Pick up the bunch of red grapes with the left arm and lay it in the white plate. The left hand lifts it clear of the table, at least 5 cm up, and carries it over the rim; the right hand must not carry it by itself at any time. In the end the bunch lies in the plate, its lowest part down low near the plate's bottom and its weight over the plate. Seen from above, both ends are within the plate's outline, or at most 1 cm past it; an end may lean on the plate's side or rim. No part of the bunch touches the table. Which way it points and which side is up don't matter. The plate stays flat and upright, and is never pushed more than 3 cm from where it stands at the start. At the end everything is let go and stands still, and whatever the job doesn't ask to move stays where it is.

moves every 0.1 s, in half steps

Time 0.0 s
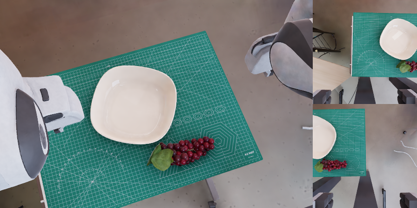C567 R570674342501600498595499530078e603586235 L448671306499600502595501532079e486587195

L522520505500514500500
L543538510499528502500
L565558515499540502500
L577572517499546502500
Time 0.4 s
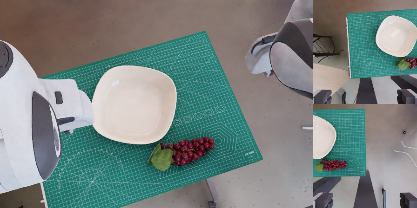C567 R570674342501600498595499530078e603586235 L453675307498600502598502521078e484586195

L579578515499548502500
L577580515500550500500
L575578514498550499500
L575578514498550499500
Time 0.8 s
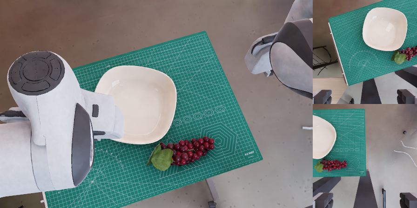C567 R570674342501600498595499530078e603586235 L464684310496600504600504496078e481584200

L577576515498548499500
L579578515498548499500
L579578515498548499500
L579578515498548499500
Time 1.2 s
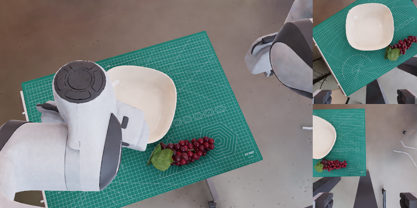C567 R570674342501600498595499530078e603586235 L476694312495600505596506473078e478582208

L577578515498548499500
L577578515496550499500
L577578515496550501500
L577580517496550501500
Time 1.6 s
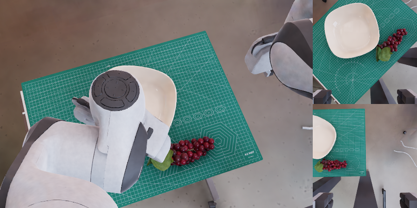C567 R570674342501600498595499530078e603586235 L487703314496600506587506451078e478580219

L576578519497550501500
L575578522497550501500
L576578525497550503500
L575578527495550503500
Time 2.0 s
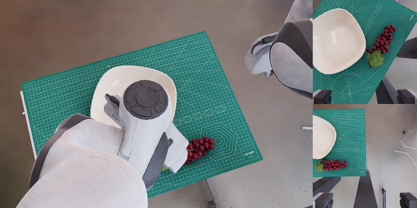C567 R570674342501600498595499530078e603586235 L497711315496600508575508434078e479580231

L577580527495550503500
L579582528496550501500
L580582526496550501500
L580584526496548501500
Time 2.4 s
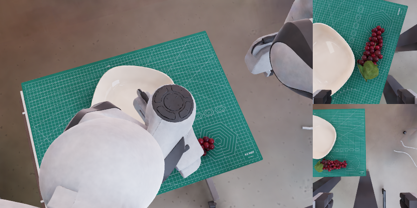C567 R570674342501600498595499530078e603586235 L508720318496600508556509418078e482582246

L578586525496548501500
L574582524497542501500
L556568521497530501500
L546562519497518501500
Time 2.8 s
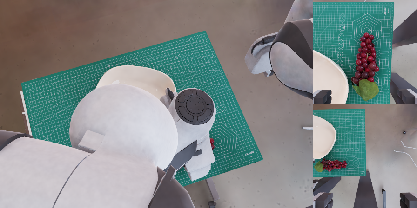C567 R570674342501600498595499530078e603586235 L519730321497600508534509406078e485588261

L537554516497512501500
L533548515500508500500
L529544514
L524540510
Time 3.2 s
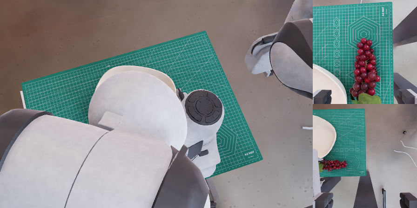C567 R570674342501600498595499530078e603586235 L523735322497600508529509405078e488592267

L516532507
L515528507
L513528506
L513528506
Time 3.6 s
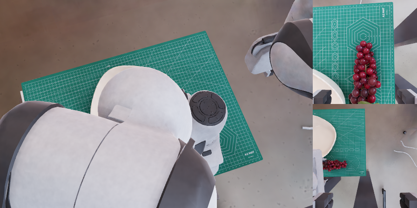C567 R570674342501600498595499530078e603586235 L525738323498600508529509405078e490594270

L515530507
L513528506
L511524506
L507520504
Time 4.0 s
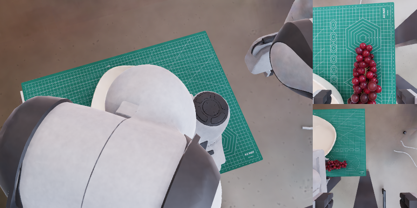C567 R570674342501600498595499530078e603586235 L527740323498600508529509405078e491595271

L503516503
L501514503
L501512503
L502512501
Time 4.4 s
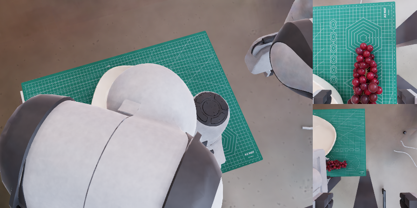C567 R570674342501600498595499530078e603586235 L527741324497600508529509405078e492596272

L504510501
L502506501
hold
hold
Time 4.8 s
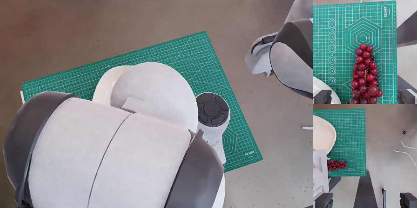C567 R570674342501600498595499530078e603586235 L527742324497600508529508405078e493597273

hold
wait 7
Le469500511
Le442504523
Le418510532
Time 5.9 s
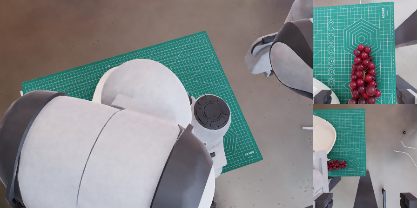C567 R570674342501600498595499530078e603586235 L528741323498600509528509404078e488597275

L494500506e408516537
L497504510e405524540
L504508506e404532542
L510508501e404538542
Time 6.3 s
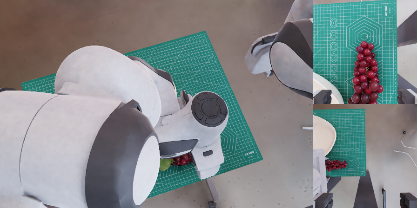C567 R570674342501600498595499530078e603586235 L526741324497600508529509405078e475599279

L510506501e403540538
L506504500e403542532
hold
hold
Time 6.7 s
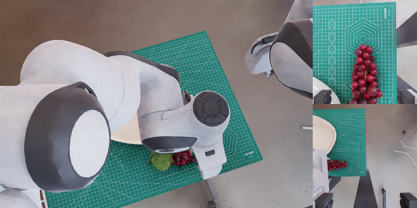C567 R570674342501600498595499530078e603586235 L527742324499600507530508405078e464604284

L496498501
L496494499
L497492497
L497492497
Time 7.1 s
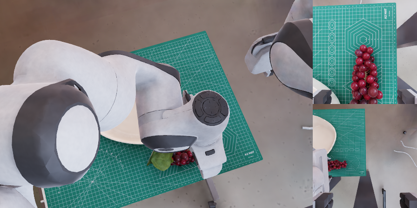C567 R570674342501600498595499530078e603586235 L528742324499600508530508405078e461606285

L494494498
L492496498
L492496499
L492496498
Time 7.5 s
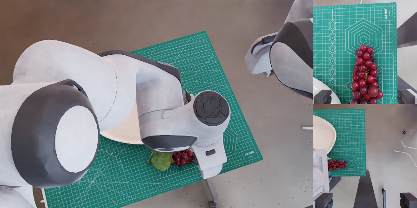C567 R570674342501600498595499530078e603586235 L528742324498600508530508405078e461606285

L495496496
L497498497
L497498495
L499498497
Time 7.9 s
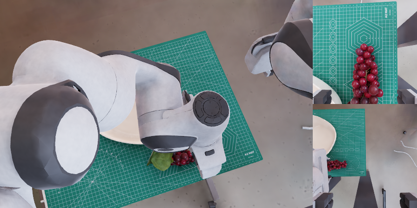C567 R570674342501600498595499530078e603586235 L527742324498600508530508405078e461605284

hold
hold
hold
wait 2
L501530503
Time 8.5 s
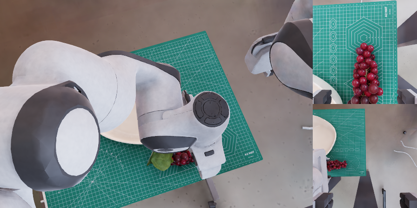C567 R570674342501600498595499530078e603586235 L527741324497600508529509405078e461605284

L498560508498500499500
L499584508
L508594509495498496500
L514590509494498494500
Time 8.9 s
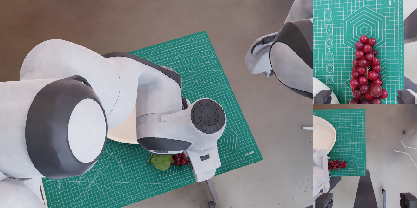C567 R570674342501600498595499530078e603586235 L524747324495599509528511405078e463608287

L518582510494498494500
L517572512496498494500
L515562511497498495500
L513554511
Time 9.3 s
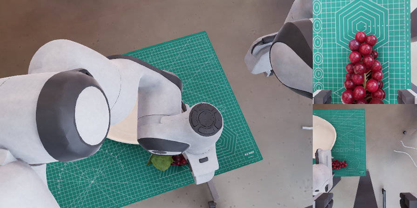C567 R570674342501600498595499530078e603586235 L525756324495600508528509405078e462615293

L514548509
L512544508
L512542508
L512542508
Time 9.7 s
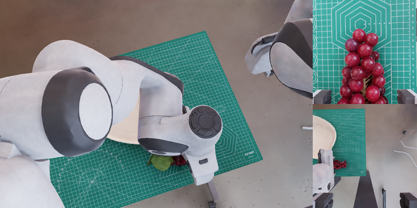C567 R570674342501600498595499530078e603586235 L525760324496600508529509405078e463619295

L510538508
L510534508
L510530508
L510526508
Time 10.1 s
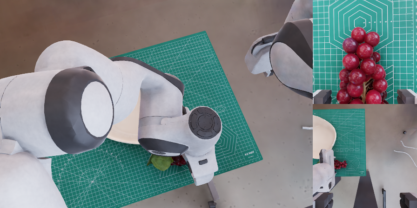C567 R570674342501600498595499530078e603586235 L525762324496600508529508405078e463620296

L508524507
L509522505499498496495
L509522505499498496495
L509520505499498497491
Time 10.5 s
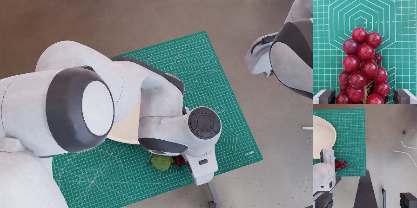C567 R570674342501600498595499530078e603586235 L526763324496600508529509405069e463621297

L508516502499498497491
L506510502499500497491
L502502501501500498491
L500500500500500500491
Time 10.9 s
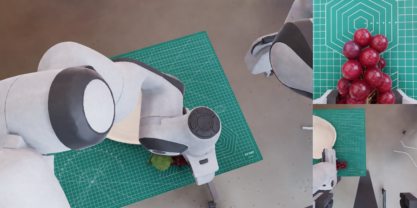C567 R570674342501600498595499530078e603586235 L527765325498600507530508405052e463624298

L498498499500500500491
L499498497500500500491
L499498497500500500495
L499498497500500500495
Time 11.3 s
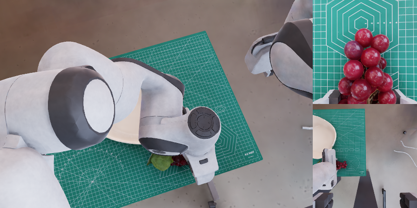C567 R570674342501600498595499530078e603586235 L527765325498600507530508405050e463624298

L499498497500500500495
L499498497500500500506
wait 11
L501482492
L503464484
L504436482
L502410488
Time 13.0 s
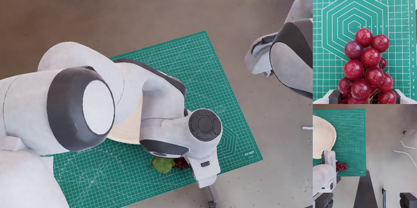C567 R570674342501600498595499530078e603586235 L528763323499600507529507405050e463622297

L495390503
L486380512
L478402516500502506500
L474426515500504506500
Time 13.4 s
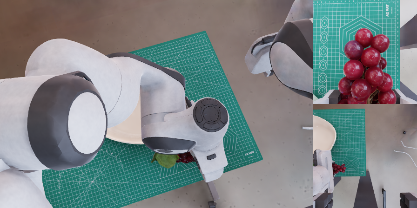C567 R570674342501600498595499530078e603586235 L529748324500600508532507405050e462611290

L477458507500504506500
L482478503498504506500
L487488500496504505500
L491490501497504503500
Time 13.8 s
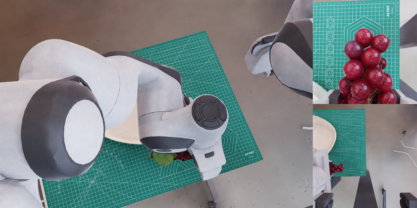C567 R570674342501600498595499530078e603586235 L528745324499600508531508405050e462608287

L492490504
L492490506
L492490506
L492492504
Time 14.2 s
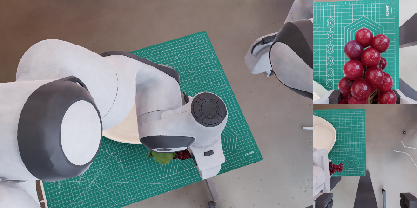C567 R570674342501600498595499530078e603586235 L527745324498600507530507405050e461607286

L496494501
hold
hold
hold
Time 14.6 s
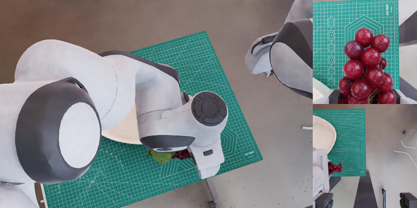C567 R570674342501600498595499530078e603586235 L527744324497600507529508405050e461607285

hold
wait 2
L481488519
L462476538498500499500
L446464556
